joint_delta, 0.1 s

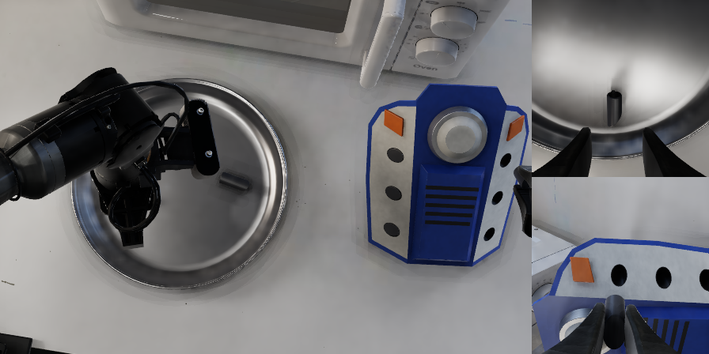R joints -7 69 -38 28 36 58, 287 -260 162, 53 22 -82, -83 -7 -56, 13. L joints -30 99 -58 4 62 32, 229 148 79, -6 12 -99, -94 -34 2, 34. Camera 83 -32 893, 22 4 -98, 18 -98 0

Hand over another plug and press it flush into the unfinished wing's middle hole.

R509523506500472500495 L496519520510463497501
